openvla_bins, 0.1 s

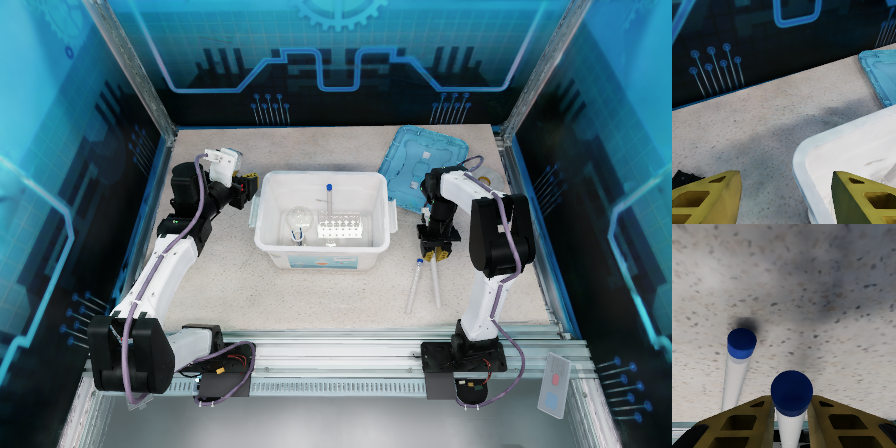R 263 90 995, 0 81 59, 100 0 0, 14. L -220 -121 886, 39 -56 73, 91 37 -21, 43. Camera 959, 0 -50 -87

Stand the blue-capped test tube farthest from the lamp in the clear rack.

128 128 128 128 128 128 21 128 128 128 128 128 128 117
